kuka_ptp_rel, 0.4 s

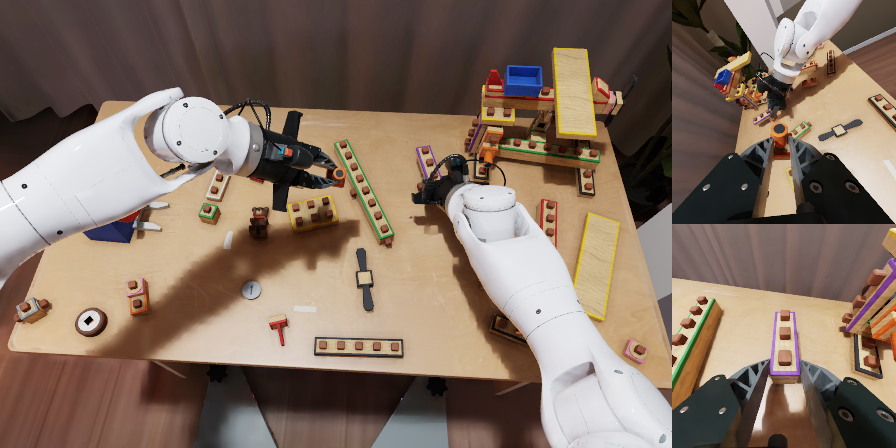R joints -50 -57 41 -63 53 29 -4, 641 -214 41, 73 19 -66, 26 -97 0, 30. L joints 13 -48 -4 -86 -32 9 -42, 518 -11 222, 24 -73 -64, -89 10 -44, 14. Camera 105 -46 829, 47 3 -88, 7 -100 0

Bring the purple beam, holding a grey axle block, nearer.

R: PTP_REL {A1 0.05, A2 0.91, A3 0.60, A4 -2.38, A5 0.80, A6 1.80, A7 -0.99}
R: GRIP(0.0)
L: GRIP(0.0)
